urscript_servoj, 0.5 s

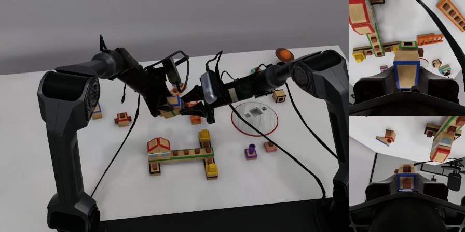R joints 17 129 -70 -84 -59 26, 363 31 160, 9 92 -37, -98 1 -22, 31. L joints -21 106 -69 -40 43 100, 355 76 190, 18 -53 -83, 98 -1 21, 31. Camera -489 151 1047, 68 -7 -73, -11 -99 0
servoj([0.3027, 2.2524, -1.2277, -1.4577, -1.0268, 0.4549]) # right
rq_move(175) # right
servoj([-0.3679, 1.8585, -1.2107, -0.6906, 0.7429, 1.7379]) # left
rq_move(175) # left

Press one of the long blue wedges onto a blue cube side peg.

servoj([0.3015, 2.2540, -1.2277, -1.4580, -1.0265, 0.4549]) # right
rq_move(255) # right
servoj([-0.3710, 1.8673, -1.2125, -0.6923, 0.7283, 1.7400]) # left
rq_move(255) # left
